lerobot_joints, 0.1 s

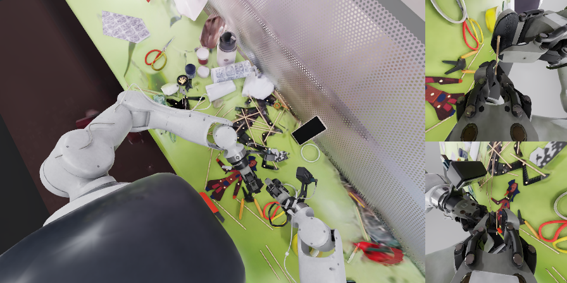R joints -15 -38 2 -97 28 3 41, 409 -56 182, 8 76 -65, 36 -63 -69, 22. L joints 46 -57 -27 -90 -22 2 -42, 357 -56 164, 0 -90 -43, -18 -42 89, 0. Camera 199 7 1028, 14 21 -97, 82 -57 0
{"right_j1.pos": -15.3, "right_j2.pos": -38.1, "right_j3.pos": 2.1, "right_j4.pos": -97.0, "right_j5.pos": 28.0, "right_j6.pos": 3.4, "right_j7.pos": 41.5, "right_grip.pos": 18, "left_j1.pos": 46.5, "left_j2.pos": -57.4, "left_j3.pos": -27.3, "left_j4.pos": -90.1, "left_j5.pos": -21.8, "left_j6.pos": 2.2, "left_j7.pos": -41.9, "left_grip.pos": 0}

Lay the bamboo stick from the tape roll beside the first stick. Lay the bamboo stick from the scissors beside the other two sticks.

{"right_j1.pos": -15.4, "right_j2.pos": -38.4, "right_j3.pos": 1.9, "right_j4.pos": -96.9, "right_j5.pos": 27.8, "right_j6.pos": 4.0, "right_j7.pos": 41.6, "right_grip.pos": 0, "left_j1.pos": 46.5, "left_j2.pos": -57.4, "left_j3.pos": -27.3, "left_j4.pos": -90.1, "left_j5.pos": -21.8, "left_j6.pos": 2.1, "left_j7.pos": -41.9, "left_grip.pos": 0}
